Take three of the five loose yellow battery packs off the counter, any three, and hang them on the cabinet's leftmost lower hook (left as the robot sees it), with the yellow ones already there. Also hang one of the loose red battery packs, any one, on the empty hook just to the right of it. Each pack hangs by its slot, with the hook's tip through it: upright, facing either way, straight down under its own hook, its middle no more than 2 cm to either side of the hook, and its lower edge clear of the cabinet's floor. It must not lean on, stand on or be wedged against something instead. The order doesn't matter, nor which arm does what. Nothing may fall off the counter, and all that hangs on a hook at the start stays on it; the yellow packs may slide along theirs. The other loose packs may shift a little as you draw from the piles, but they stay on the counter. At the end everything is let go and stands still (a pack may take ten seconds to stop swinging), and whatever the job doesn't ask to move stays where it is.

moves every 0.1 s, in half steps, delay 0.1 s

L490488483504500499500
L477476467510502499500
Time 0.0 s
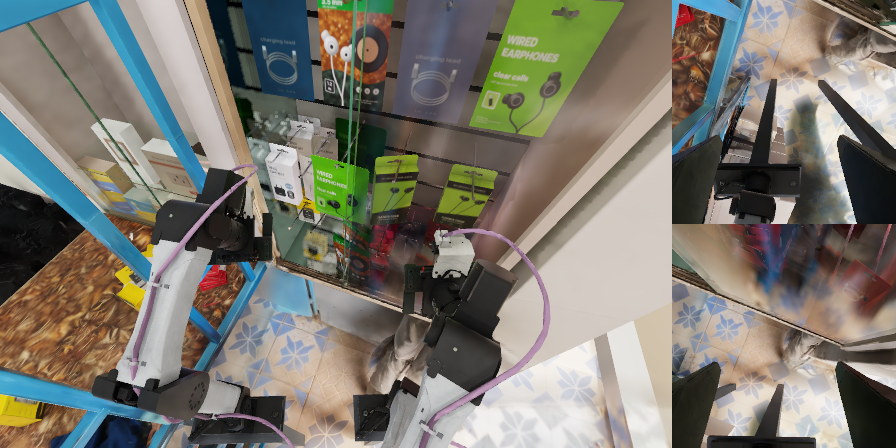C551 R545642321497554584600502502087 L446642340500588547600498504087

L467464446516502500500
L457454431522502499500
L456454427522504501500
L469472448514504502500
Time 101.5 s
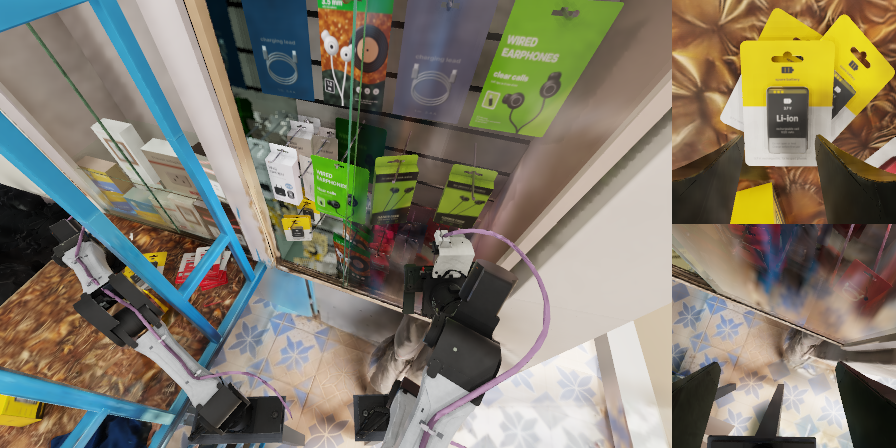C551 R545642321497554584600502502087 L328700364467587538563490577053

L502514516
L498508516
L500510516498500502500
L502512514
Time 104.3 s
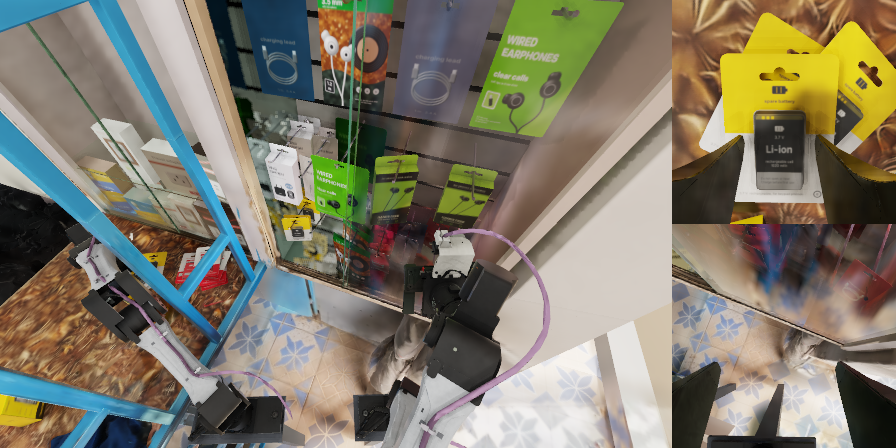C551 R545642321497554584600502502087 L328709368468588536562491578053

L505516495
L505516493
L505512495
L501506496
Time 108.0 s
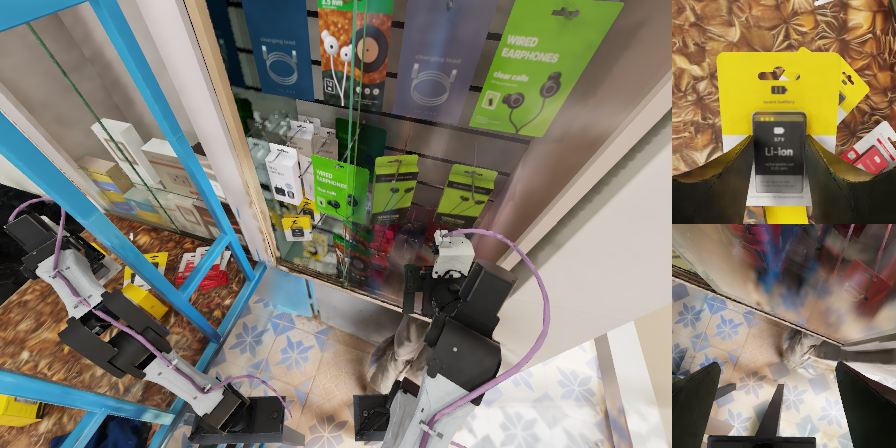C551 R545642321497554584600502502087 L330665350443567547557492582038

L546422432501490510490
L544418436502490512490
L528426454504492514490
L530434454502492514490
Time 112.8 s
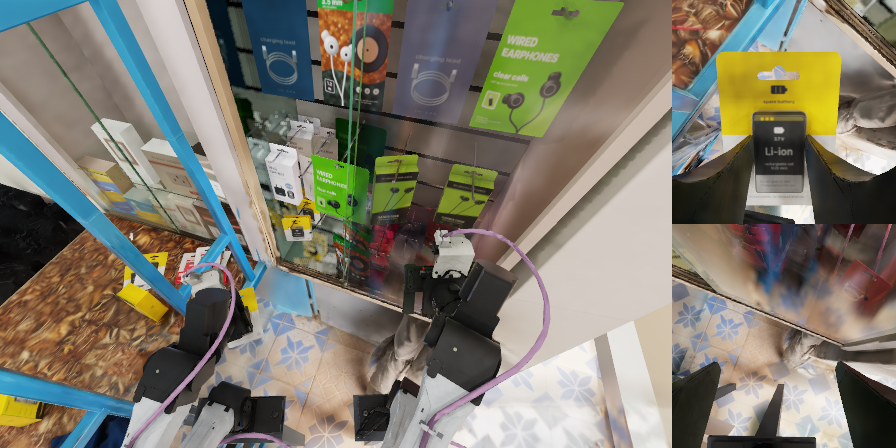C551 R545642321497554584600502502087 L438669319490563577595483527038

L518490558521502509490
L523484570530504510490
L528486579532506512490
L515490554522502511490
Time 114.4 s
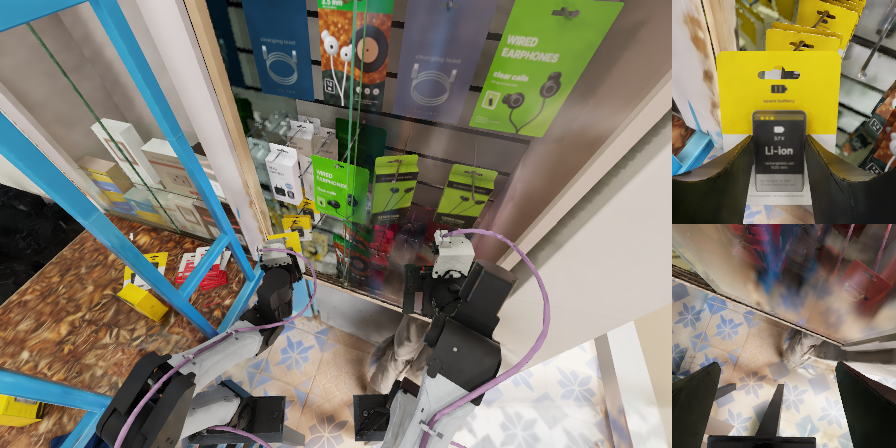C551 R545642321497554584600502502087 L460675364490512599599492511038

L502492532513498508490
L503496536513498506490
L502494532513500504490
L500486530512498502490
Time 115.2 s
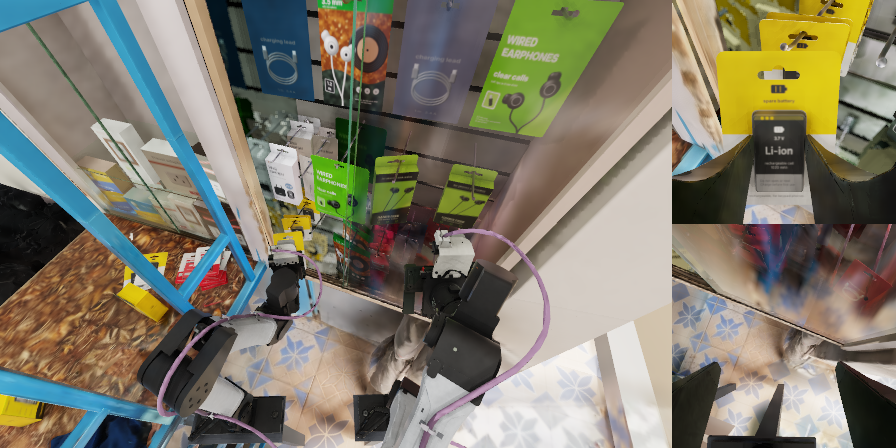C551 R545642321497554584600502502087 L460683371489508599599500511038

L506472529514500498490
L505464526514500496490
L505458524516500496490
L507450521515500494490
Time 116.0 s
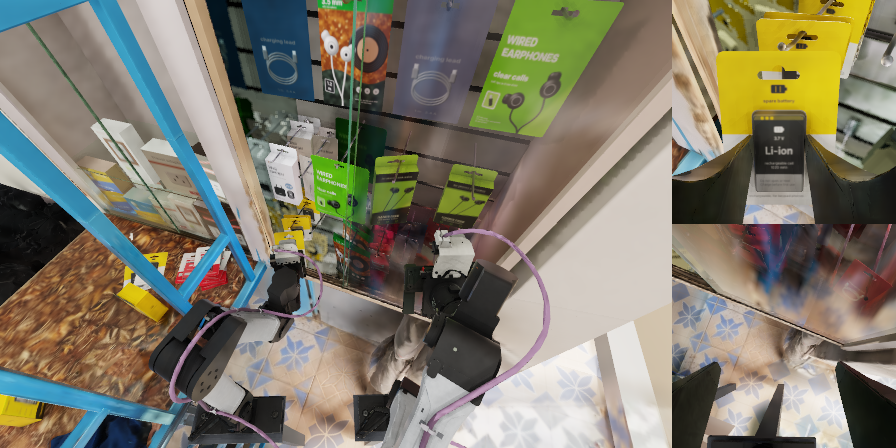C551 R545642321497554584600502502087 L460683373489505599599501511038

L503476508508500497490
L500486502
L500490502
L500492502
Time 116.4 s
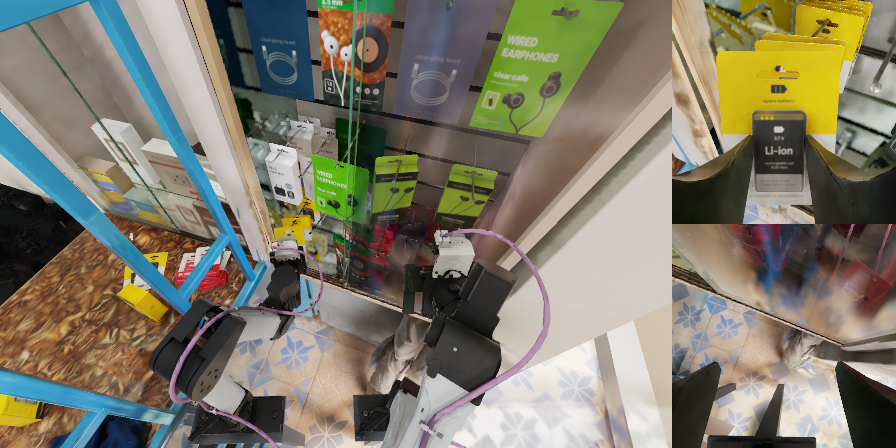C551 R545642321497554584600502502087 L461680375489502599599499511038

L500494500
hold
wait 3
L499502504
L497504508
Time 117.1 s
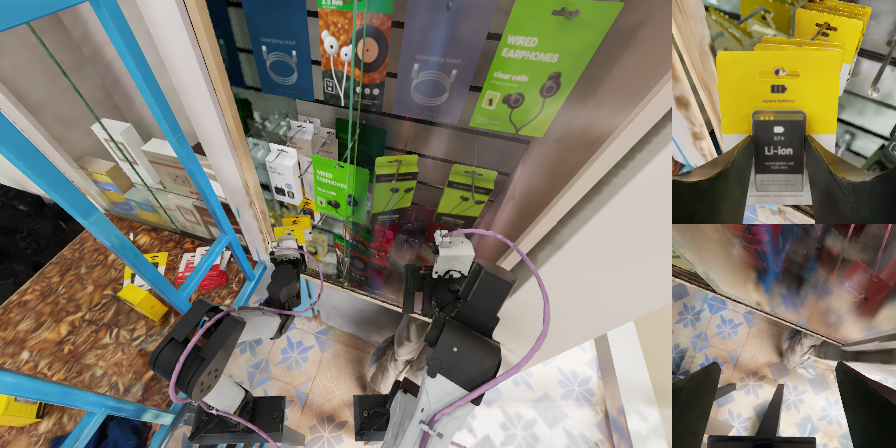C551 R545642321497554584600502502087 L461680375489501599599499511038

L496510515
L498518516498502502490
L500524516
L503522510495502505490
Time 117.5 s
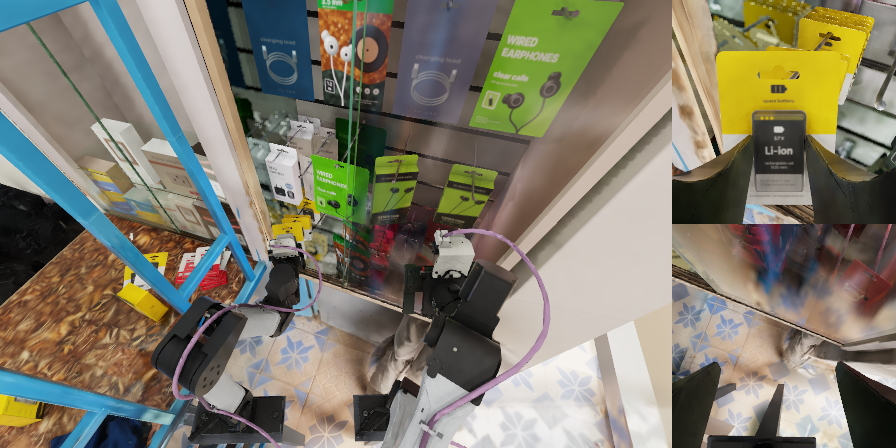C551 R545642321497554584600502502087 L460680377488499599599498512038

L505516507
L505514505
L504516503
L504518501
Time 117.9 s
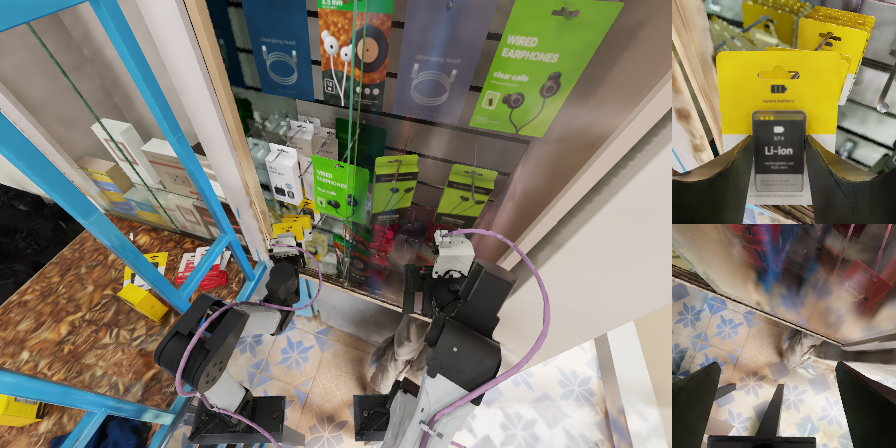C551 R545642321497554584600502502087 L460679378488499599599498512038

L504518501
L502514502
L502510500
L502504500
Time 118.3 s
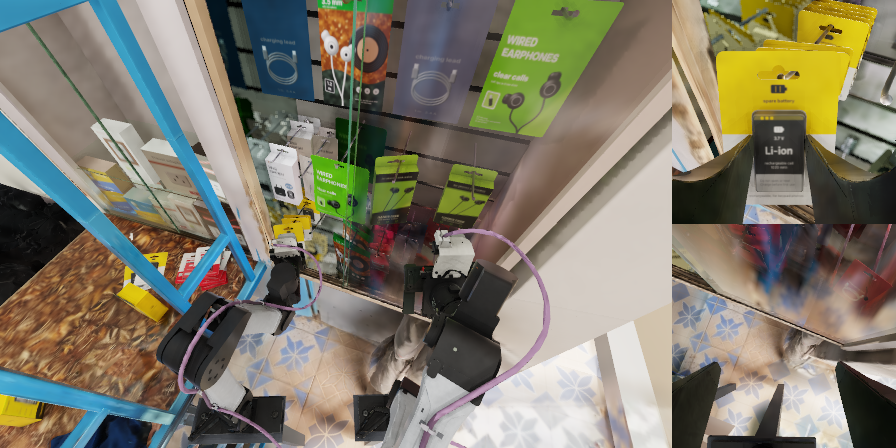C551 R545642321497554584600502502087 L460681378489501599599499511038

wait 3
L503500494
L505498489
L504496487
L502492484502500498490
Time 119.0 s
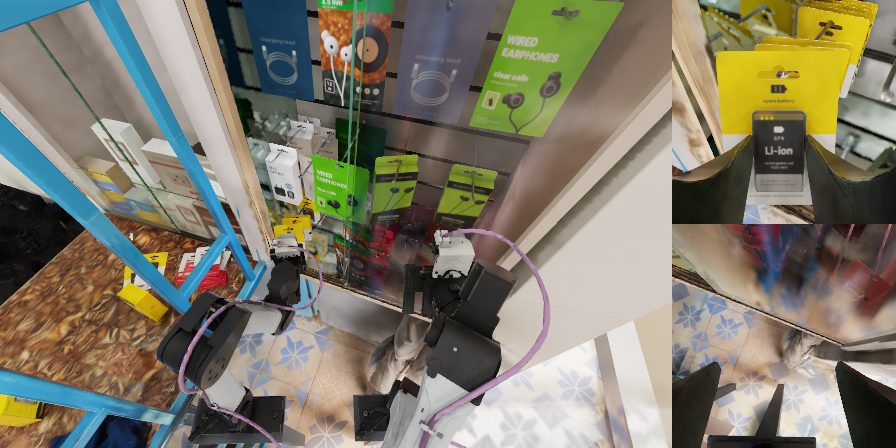C551 R545642321497554584600502502087 L460682378489501599599500511038

L503488477
L503488479
L500496486
L495508493
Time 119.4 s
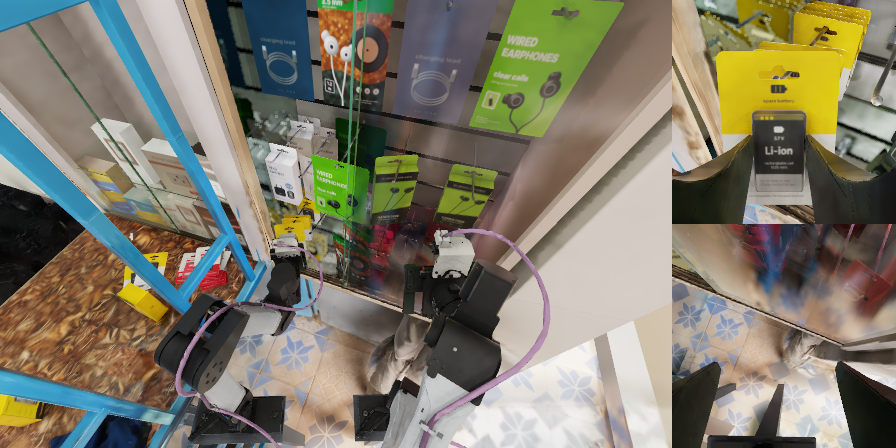C551 R545642321497554584600502502087 L461680377490500599599499510038

L495508493
L496512497
L496516501
L497516504
L496508503
L496500501
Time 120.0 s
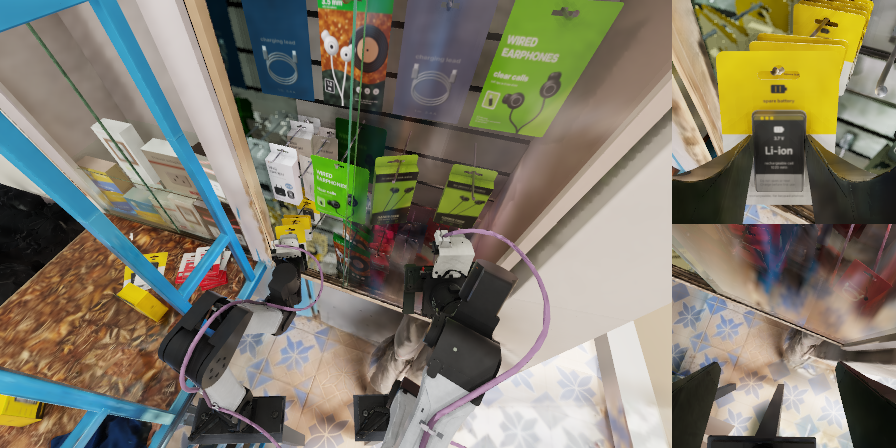C551 R545642321497554584600502502087 L461683378490502599599500510038

L494494501
L494494501
L494496501
L496496501
L496498501
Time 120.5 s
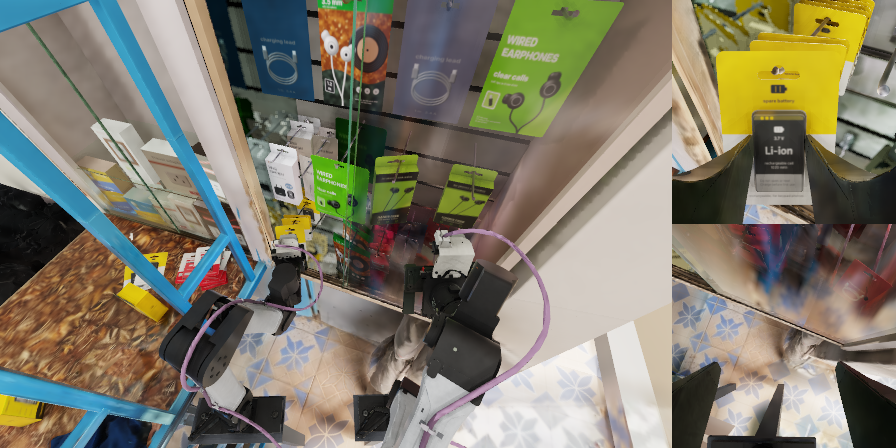C551 R545642321497554584600502502087 L461682378490501599599500510038

hold
hold
hold
hold
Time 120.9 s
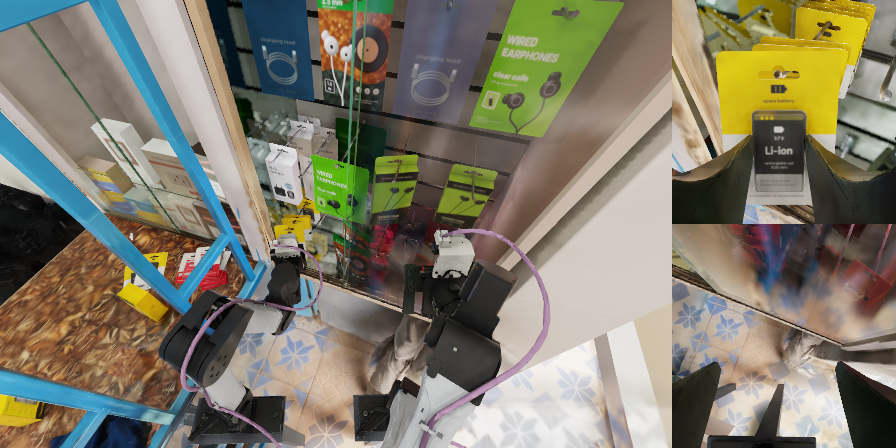C551 R545642321497554584600502502087 L460682378489501599599499511038

L498506502
L497510506500500502490
L497508506
L497510508
L500506512
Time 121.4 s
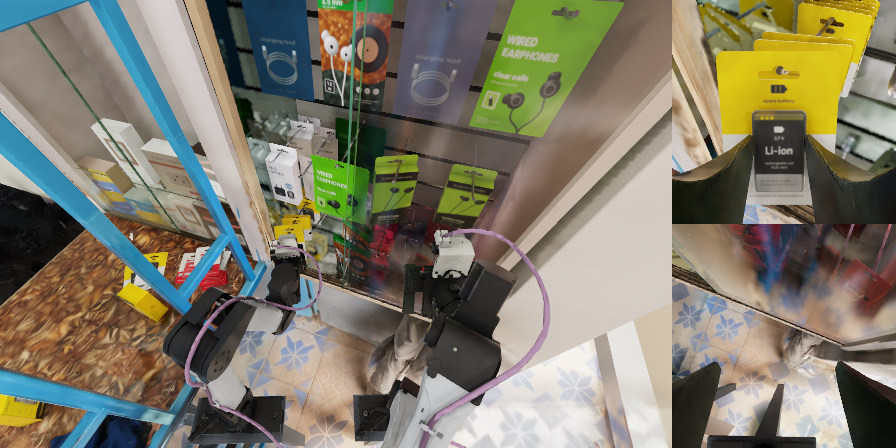C551 R545642321497554584600502502087 L460684379489501599599499511038

L500506512
L501498510
L501498508
L501498508
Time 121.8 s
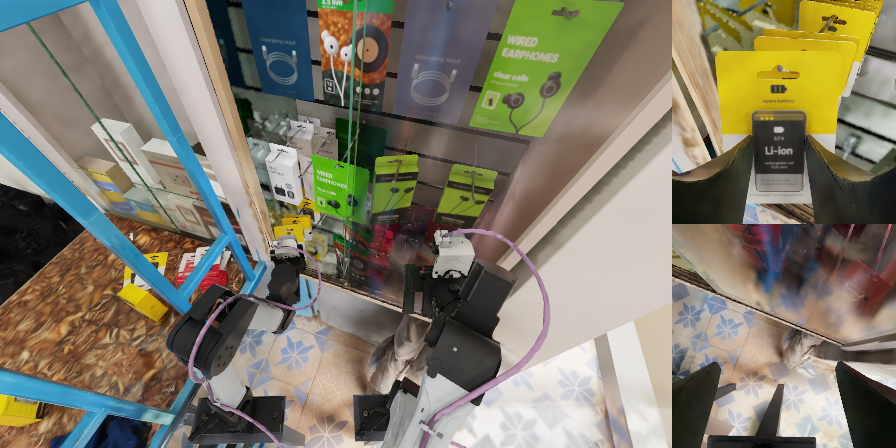C551 R545642321497554584600502502087 L459685379489500599599499511038

L501498508
L501498508
L501498506
hold
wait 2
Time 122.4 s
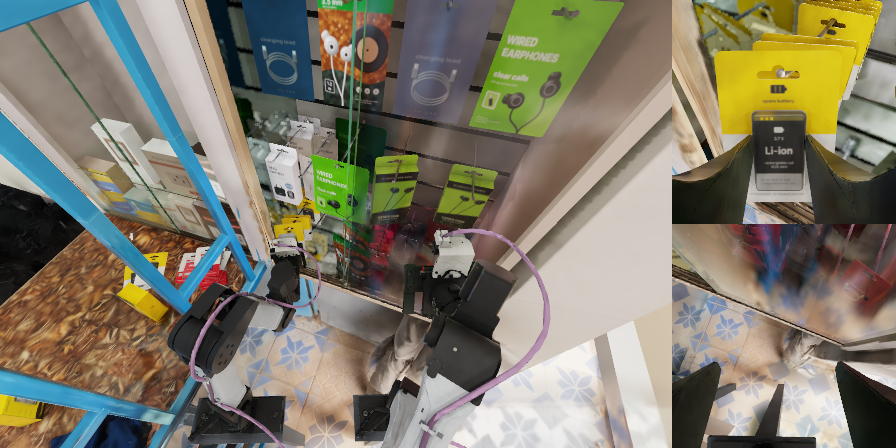C551 R545642321497554584600502502087 L459684381489500599599499511038

L501504504
L501508508
L501508508
L501508508500500502490
L503504510
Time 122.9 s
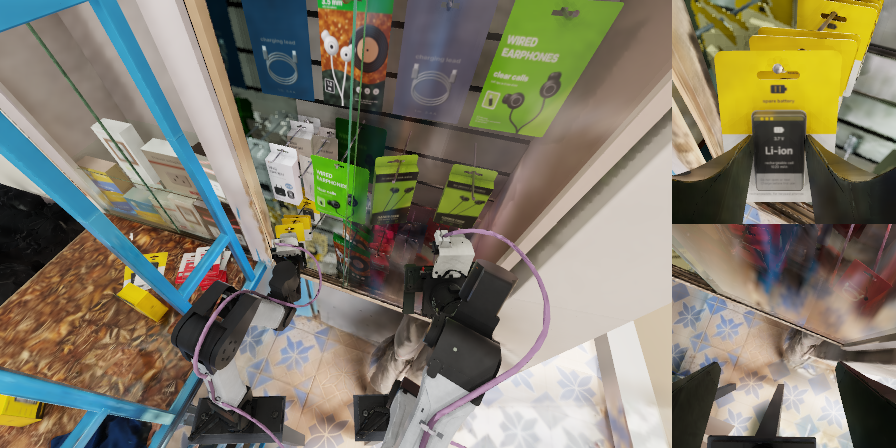C551 R545642321497554584600502502087 L460686382489501599599500511038

L503504508
L503502508504504499490
L505506509502506500490
L505504509
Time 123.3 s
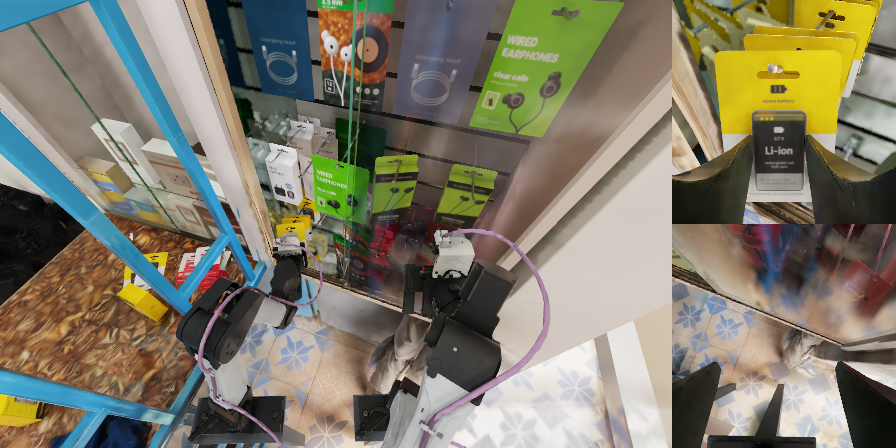C551 R545642321497554584600502502087 L460687383490500600600501510038

L506504511500508500490
L506502513500510500490
L506500515500510500490
L508500517500512500490
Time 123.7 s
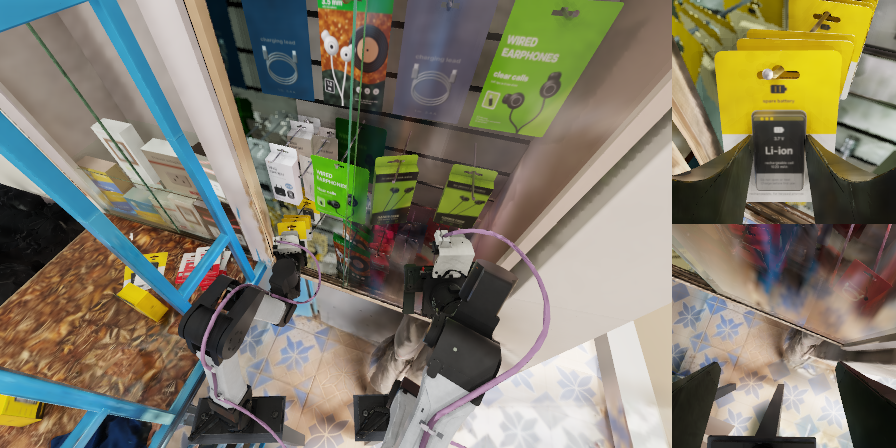C551 R545642321497554584600502502087 L461687385494500600600500506038

L508502511500508500490
L505504505500506500490
L504504499
hold
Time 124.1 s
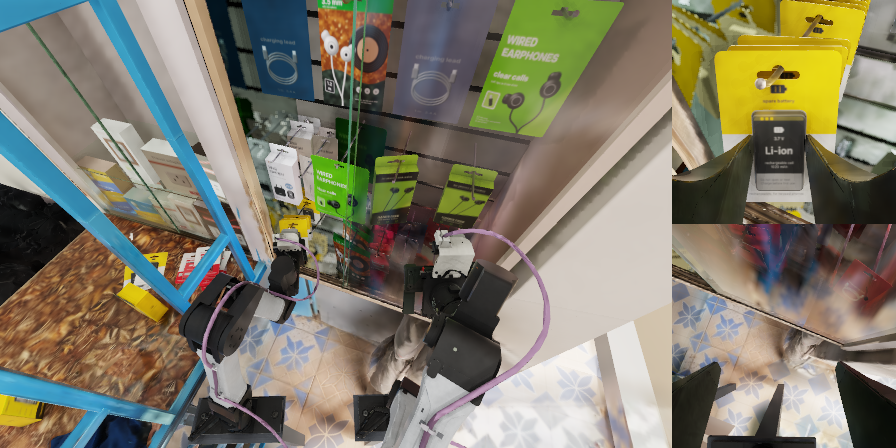C551 R545642321497554584600502502087 L461687387497500600600500503038

hold
hold
hold
L500502500500500498516
L500500500500500498516
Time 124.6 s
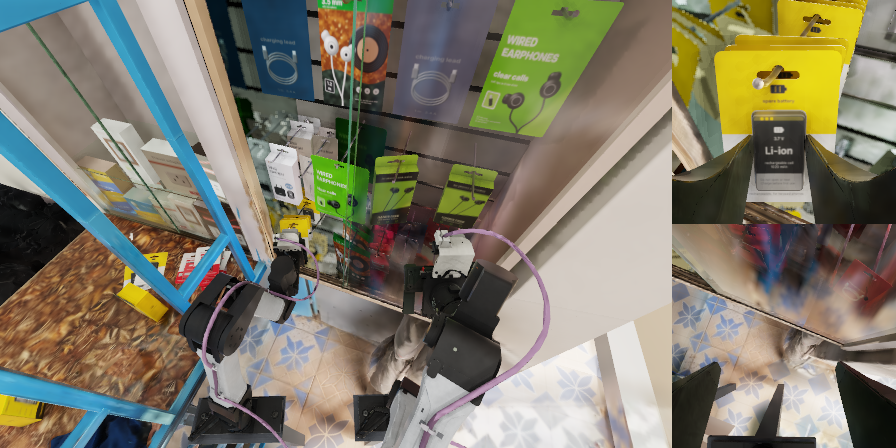C551 R545642321497554584600502502087 L462687387498500600600501502038

L500500500500500500514
hold
hold
hold
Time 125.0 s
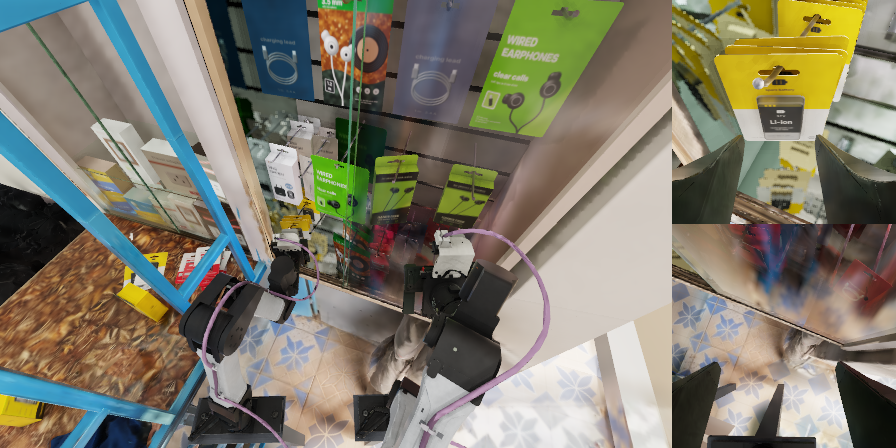C551 R545642321497554584600502502087 L462687387498500600600501502053

hold
hold
hold
hold
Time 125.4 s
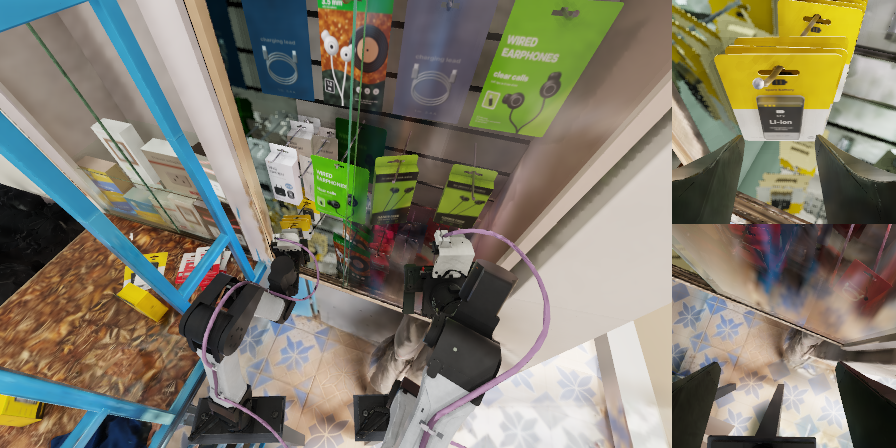C551 R545642321497554584600502502087 L462687387498500600600501502053

hold
L501498476
L500494454
L501488427
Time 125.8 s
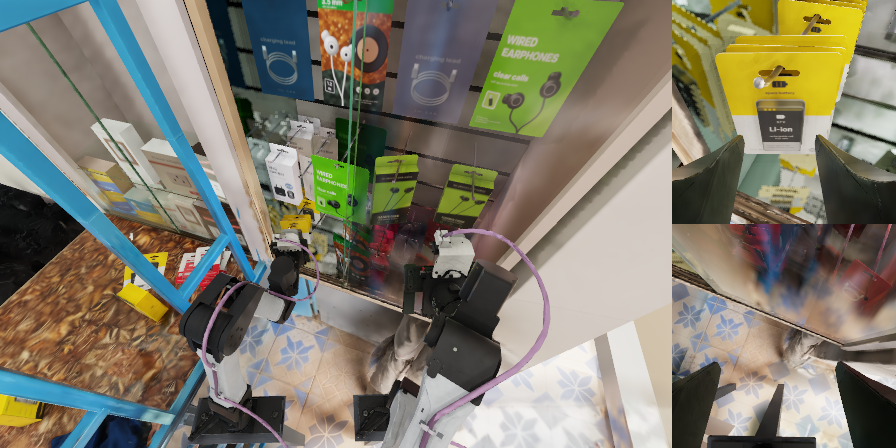C551 R545642321497554584600502502087 L461688386498501600600501502053

L505472413
L506464406
L502476435
L495466448498496500534
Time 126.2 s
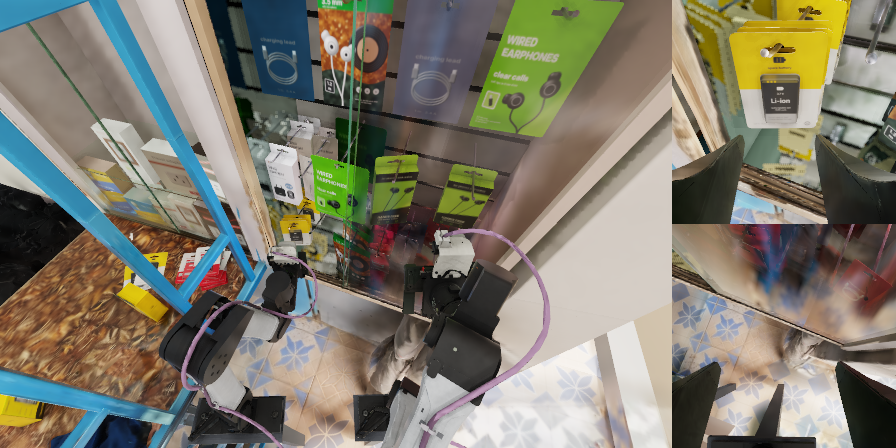C551 R545642321497554584600502502087 L462684374500499600600500500053

L494456450494496503534
L495430446500496500519
L495412462504496499500
L491416477500494500500
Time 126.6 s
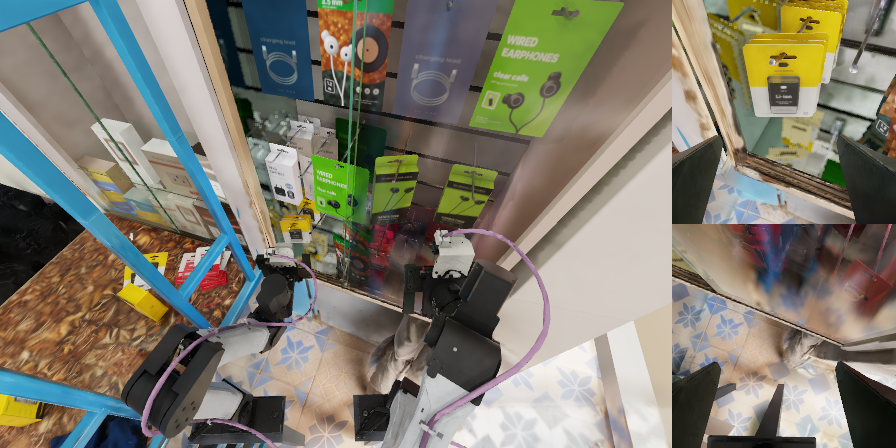C551 R545642321497554584600502502087 L461676367499503600600502501086

L493404491502494500500
L497414496508496497500
R489506508500494500500 L495414495506498497500
R476512515500490502500 L491420491498498500500
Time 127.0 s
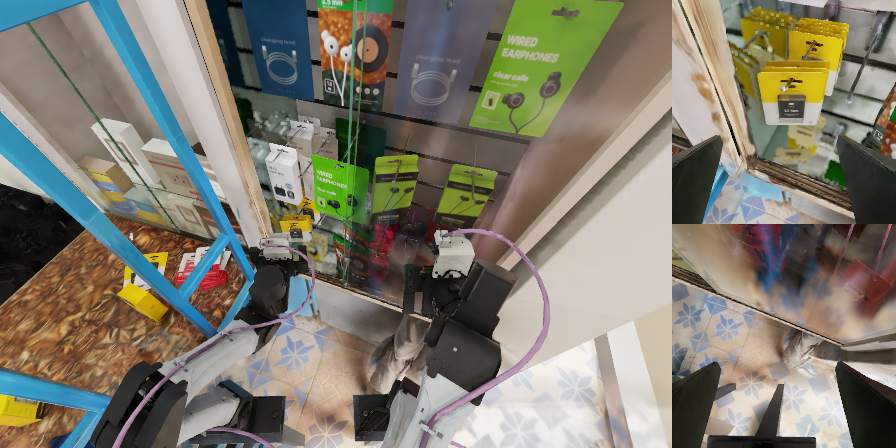C551 R545642321497554584600502503087 L460665365497505600600503503086

R468520518500486502500 L489398489500498500500
R477522511497494504500 L493408493506500497500
R466528517497490504500 L489412489505498495500
R449534527499484504500 L484422484498500500500
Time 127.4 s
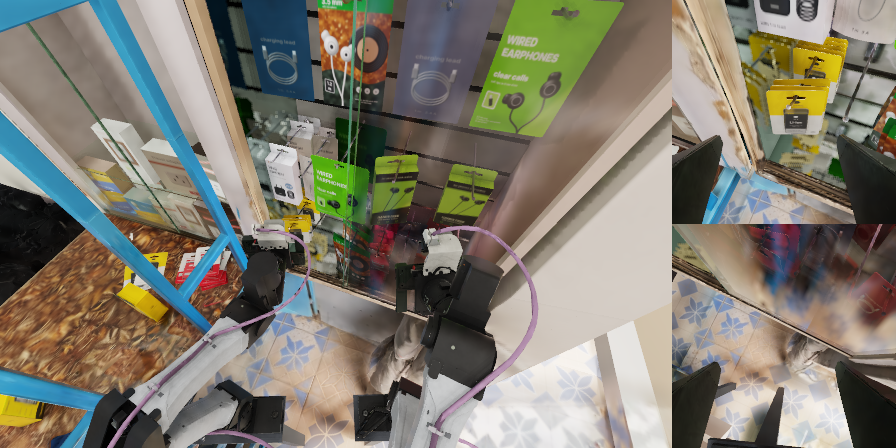C551 R541643324489553584599502512087 L458654364496508600600505503086

R435546531497480504500 L481406480498500498500
R458538518495490505500 L486414484505500495500
R460536515495494505500 L487414479505502495500
R451536523499492504500 L484424474500502498500
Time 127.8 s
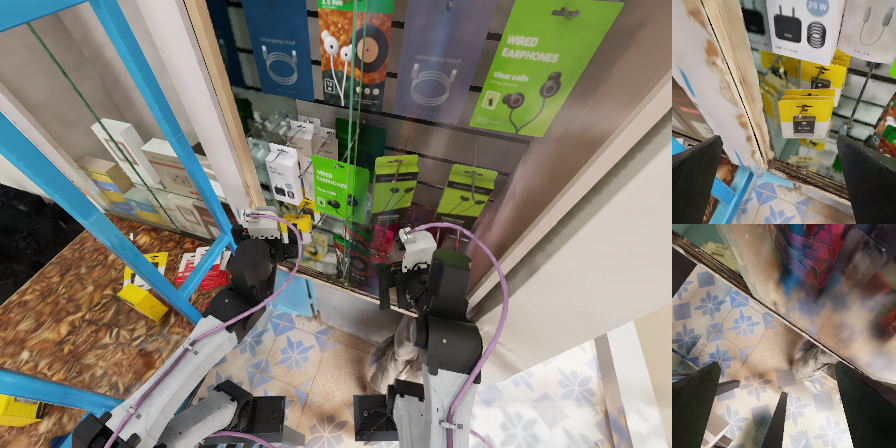C551 R531648329477552582597503525087 L456643362496512599600507503086

R435544527497486504500 L480410470498502498500
R458538516494494503500 L487420477503502496500
R458538518494496503500 L484420474505502493500
R449540523496494503500 L481426466499502496500
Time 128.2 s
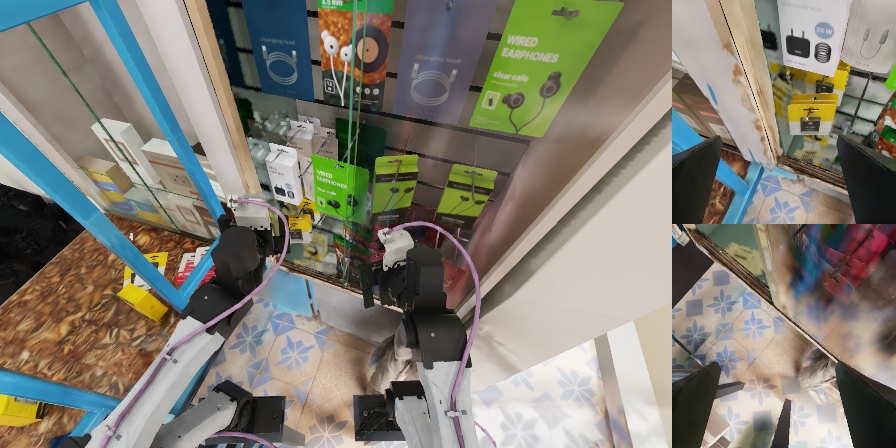C551 R521652333468550580594505535087 L453633358496515599600508503086

R433548527494490501500 L479416460497502496500
R456544518492496499500 L486424470503502496500
R458544516494498499500 L486428468505502495500
R448542519498496500500 L481436462497502496500
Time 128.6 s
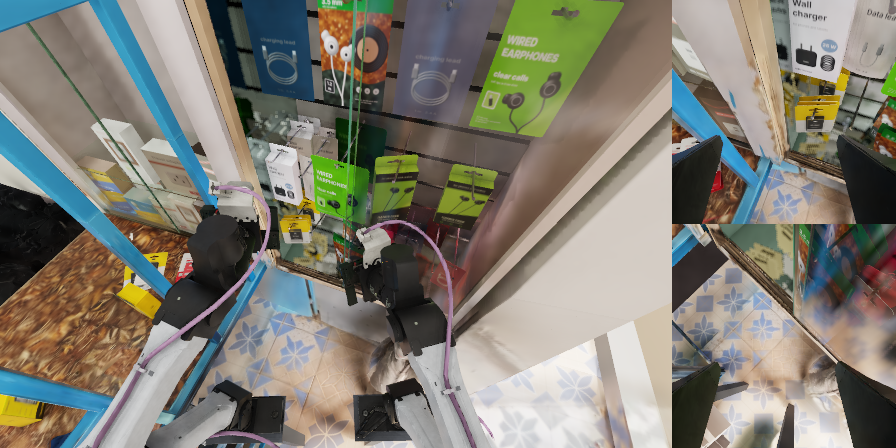C551 R511657337460550577590506543087 L450622354497518598600509502086

R434544521498492500500 L478424456
R457542514494498499500 L486434468
R457546512494500499500 L494464483
R446542515498498500500 L496488488
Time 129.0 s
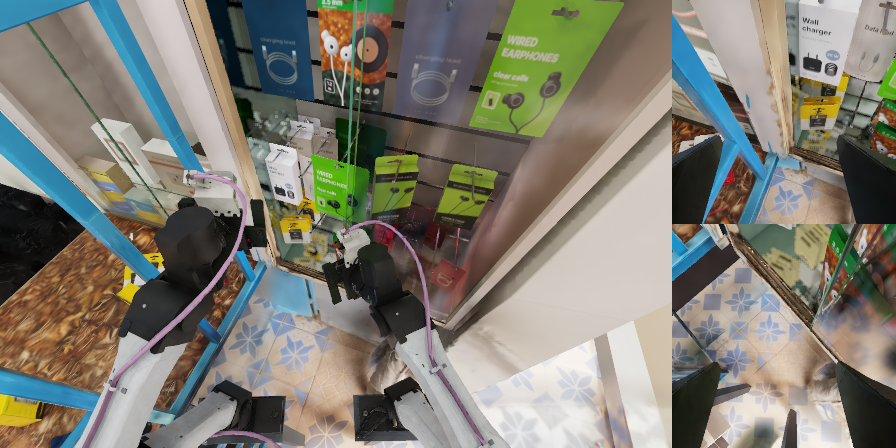C551 R501661341455550574587506548087 L447611348497518598600508501086

R432546517500494500500 L499498492
R457544510 L499498492
R457544508496500497500 L499496492
R447540511500500500500 L499496492
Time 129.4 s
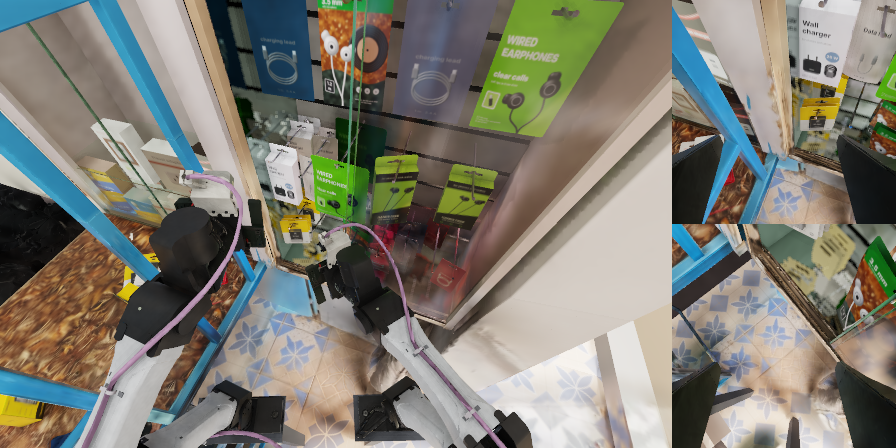C551 R490666343451548573584506553087 L446611348498518598600508501086

R431550513500496500500 L499494494
R456550506 L499494494
R456548504497500496500 L499496496
R446542507502500498500
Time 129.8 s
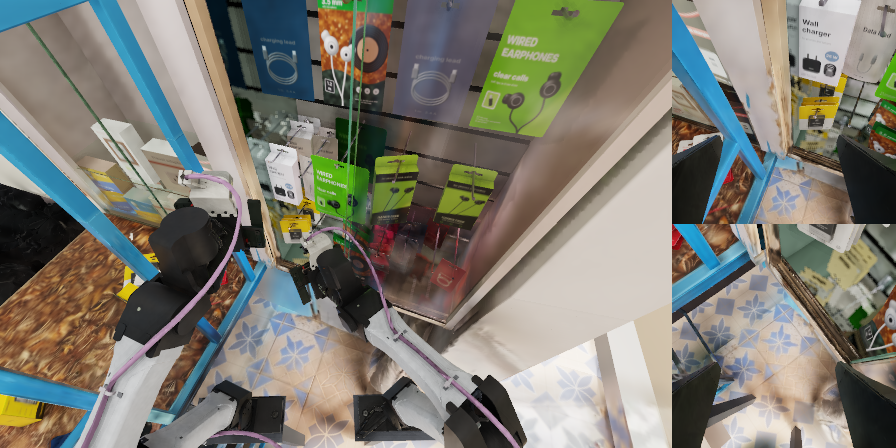C551 R480671345447546571582506557087 L446611347498518598600507501086

R434552507502498498500
R458550501
R460550501499502496500
R448544503504500499500
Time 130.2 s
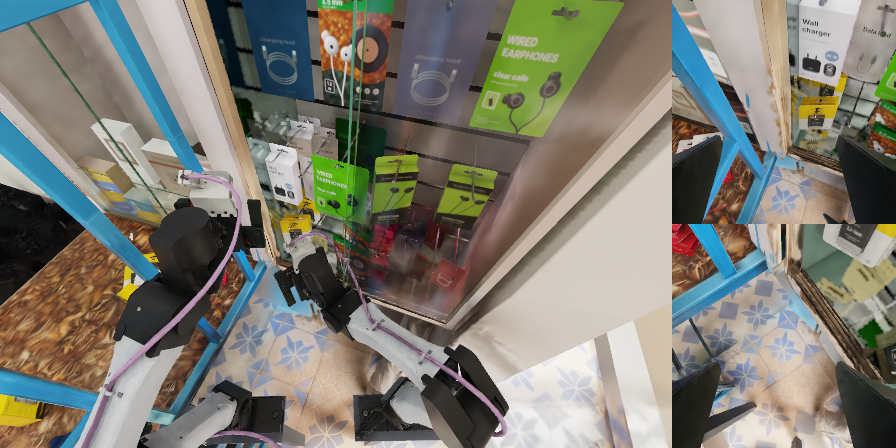C551 R469676347444544571580505560087 L446611347498518598600507501086

R434554503502498500500
R459552497
R459550497499502496500
R446540501506502501500
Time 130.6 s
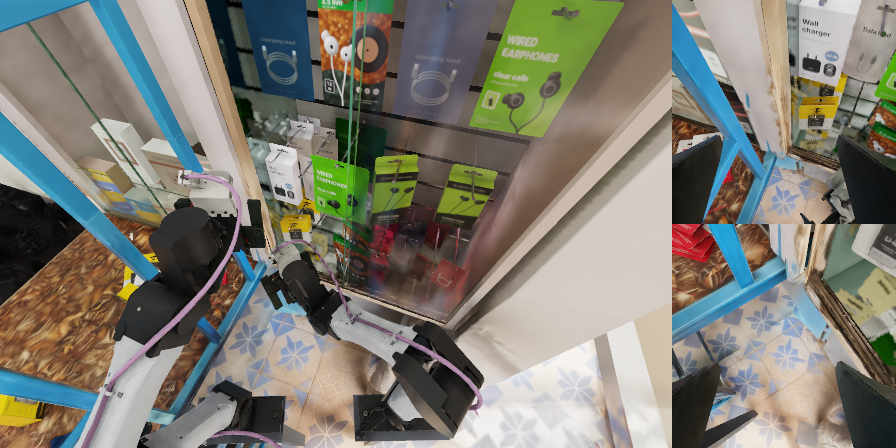C551 R459681348441541570578504563087 L446611347498518598600507501086

R431552499506498501500
R456546500
R454536500504502499500
R440526504508502503500
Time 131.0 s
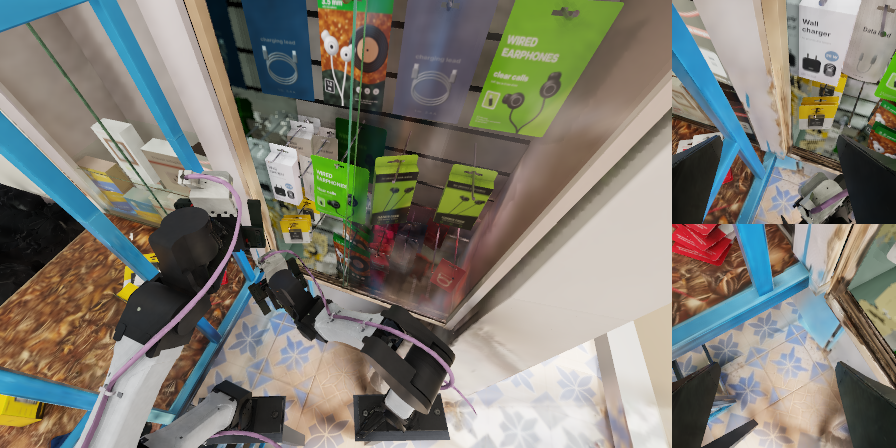C551 R449689347439539569576503565087 L446611347498518598600507501086

R424534502509500505500
R444522505506502503500
R443516509509502505500
R431510511511502509500
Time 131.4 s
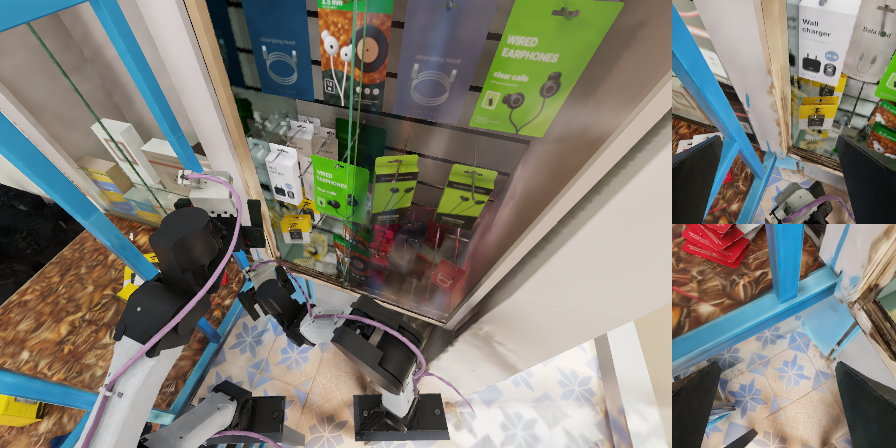C551 R440695347437536569574502567087 L446611347498518598600507501086

R416520509513498508500
R442520504508500503500
R441518508511500505500
R429508513515500508500
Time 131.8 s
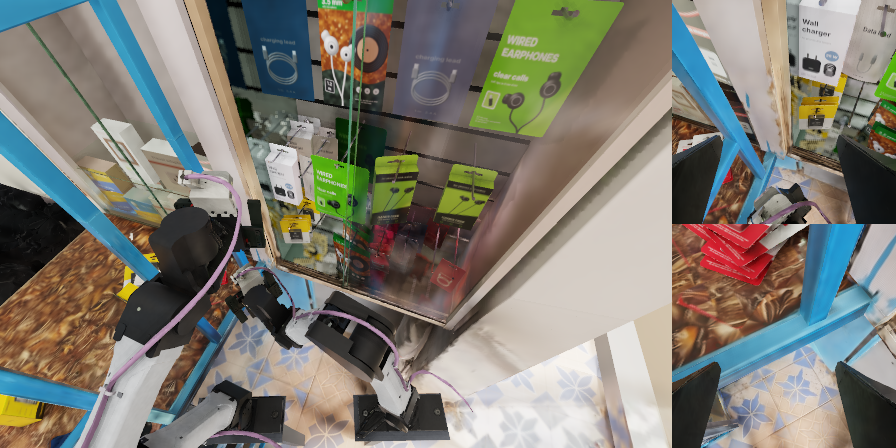C551 R429700347434530569573502568087 L446611347498518598600507501086

R413516511517498508500
R440518506512500502500
R441512512512500502500
R430500521517500506500
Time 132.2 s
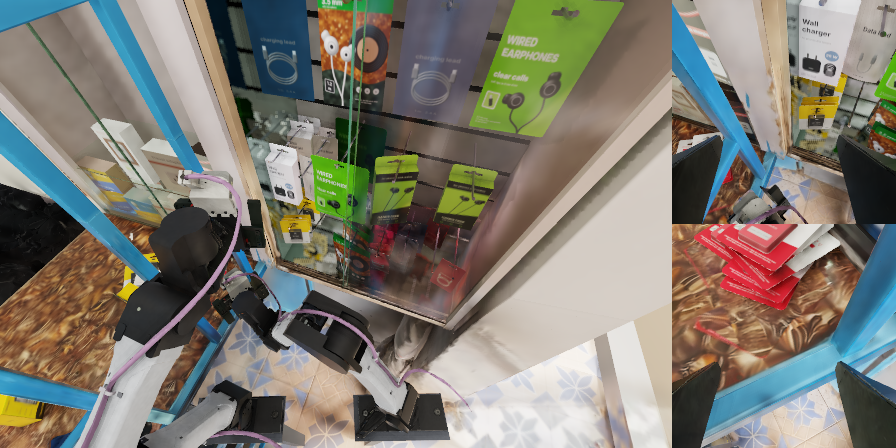C551 R418703348432523569571501570087 L446611347498518598600507501086

R413500526519498508500
R437506512514498502500
R440500518514498502500
R433486527517498506500
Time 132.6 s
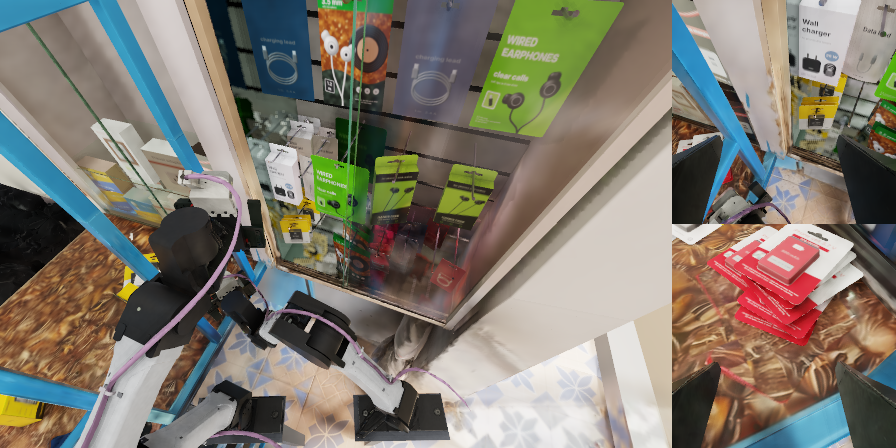C551 R407704352430515569570499571087 L446611347498518598600507501086

R420478535519496510500
R427478542517494508500
R432478547513492506500
R451482539510494503500
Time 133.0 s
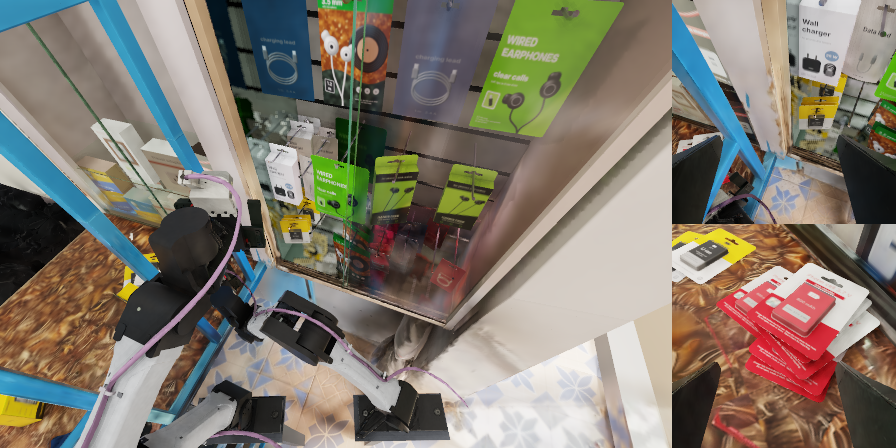C551 R395700357428506569569498573087 L446611347498518598600507501086

R466486549506494503500
R479492559502494502500
R482496565
R490500546
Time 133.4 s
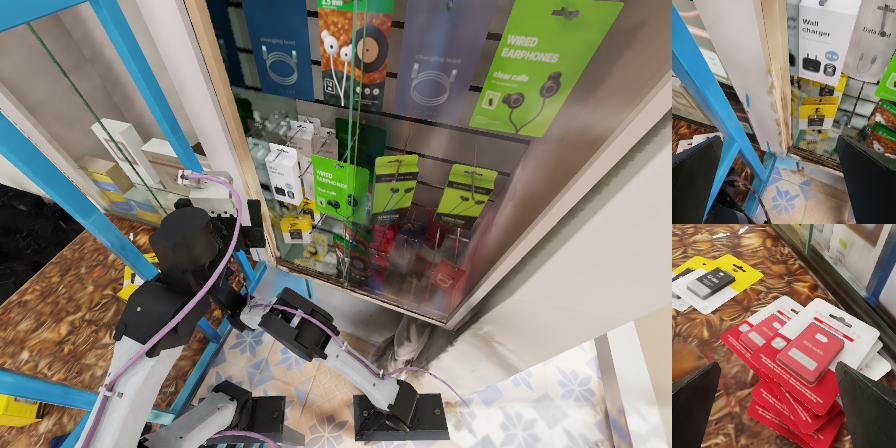C551 R389696364425502566566498575087 L446611347498518598600507501086

R490502534500496500500
R488508530498494498500
R490512532496496499500
R494510535
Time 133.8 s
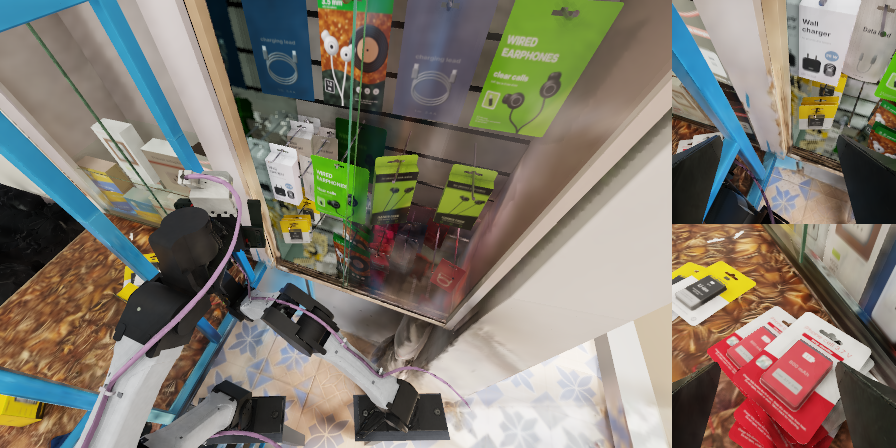C551 R388695370424503565565498576087 L446611347498518598600507501086

R496510533496498501500
R495510527
R495510525
R495512525496498501500
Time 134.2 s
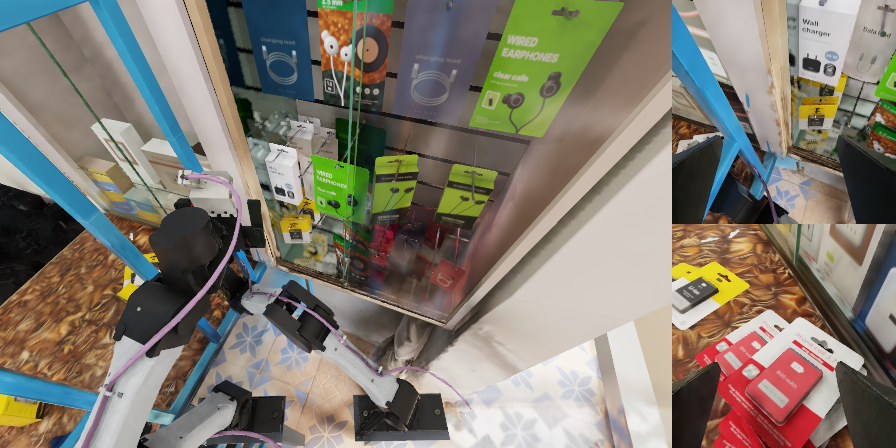C551 R387695373423504564564498577087 L446611347498518598600507501086

R497512523
R498510518
R498508514
R498510512
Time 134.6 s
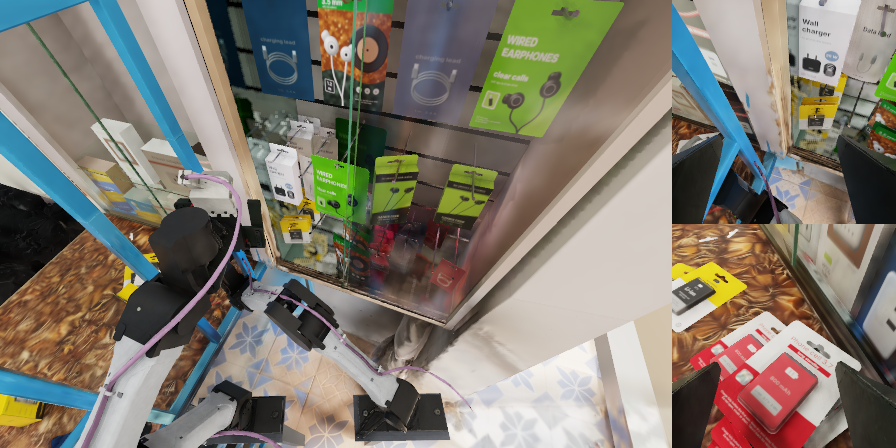C551 R387696375423505563563499577087 L446611347498518598600507501086

R499512510
R499514510
R499512510
R501512510
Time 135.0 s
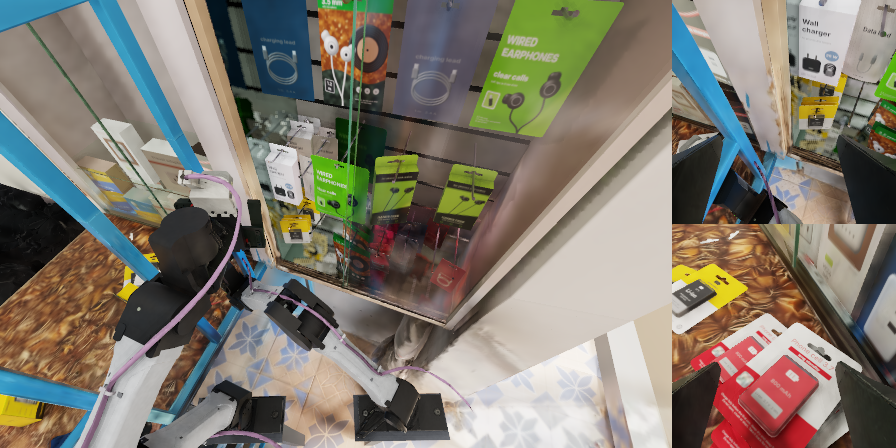C551 R386696376423505563563499578087 L446611347498518598600507501086

R503506508
R501498504
R498496500
hold
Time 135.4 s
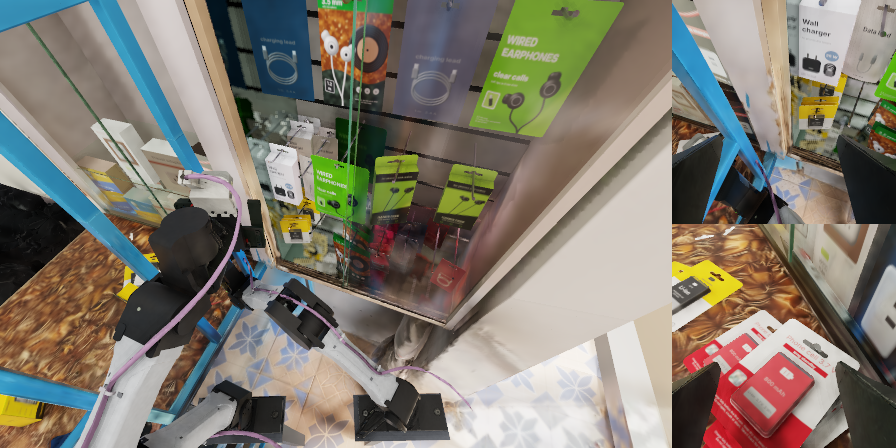C551 R387697377423505564564500577087 L446611347498518598600507501086

hold
hold
R496510499498500498500
R492520499496498499500
R492522497
